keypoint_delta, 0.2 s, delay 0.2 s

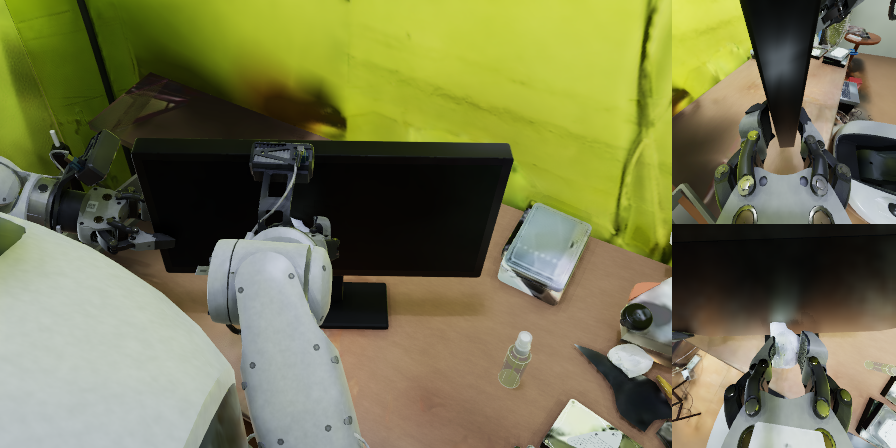R -42 641 534, 6 64 77, 100 -2 -6, 32. L -223 680 580, 98 19 -6, -6 1 -100, 32. Camera 863, 0 76 66, 100 0 0

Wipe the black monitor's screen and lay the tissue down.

R428500501501499498488501501 L500499501500501507499500493
